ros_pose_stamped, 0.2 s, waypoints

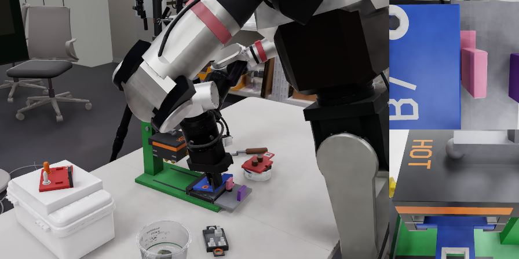R 351 -54 143, -7 81 -58, 100 9 0, 40. L 183 72 73, -19 -19 -96, -97 -8 21, 8. Camera -308 795 590, 56 -73 -39, -79 -61 0
right_pose: {position: {x: 0.3509, y: -0.0542, z: 0.1425}, orientation: {x: -0.600, y: -0.656, z: -0.310, w: 0.337}}
right_gripper: {position: 0.0403}
left_pose: {position: {x: 0.1826, y: 0.0722, z: 0.0725}, orientation: {x: 0.735, y: -0.664, z: -0.006, w: 0.136}}
left_gripper: {position: 0.0079}

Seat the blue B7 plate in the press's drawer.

right_pose: {position: {x: 0.3507, y: -0.0542, z: 0.1425}, orientation: {x: -0.600, y: -0.656, z: -0.311, w: 0.337}}
right_gripper: {position: 0.0404}
left_pose: {position: {x: 0.1822, y: 0.0722, z: 0.0695}, orientation: {x: 0.735, y: -0.664, z: -0.006, w: 0.136}}
left_gripper: {position: 0.0000}
